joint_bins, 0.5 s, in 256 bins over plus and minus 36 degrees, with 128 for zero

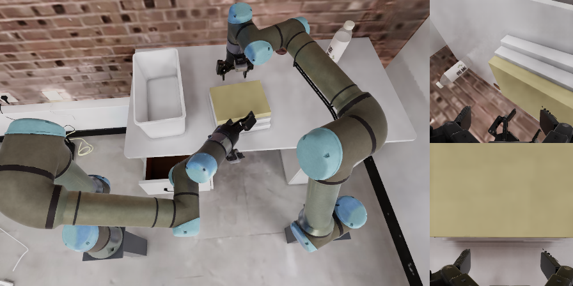R joints 111 -68 68 -93 -91 15, 572 -116 97, 5 1 -100, -12 99 0, 88. L joints -2 -84 113 -170 -39 -77, 327 -114 163, 77 -50 -40, 15 75 -64, 88. Camera -146 10 914, 45 -3 -89, -7 -100 -1

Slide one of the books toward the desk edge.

128 129 139 116 128 128 255 122 147 140 76 141 86 255
